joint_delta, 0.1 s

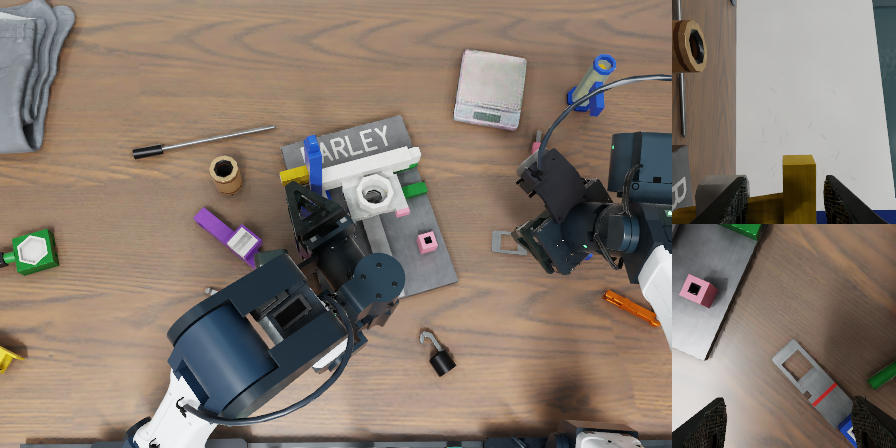R joints -4 76 52 -45 -19 -41, 293 -216 141, 37 30 -88, 65 -76 1, 59. L joints -54 121 38 78 -87 -93, 335 90 130, 83 56 0, 2 -2 100, 35. Camera 22 38 925, 33 0 -95, 0 -100 0

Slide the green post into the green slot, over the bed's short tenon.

R465492474535558605499 L500500500500500500501
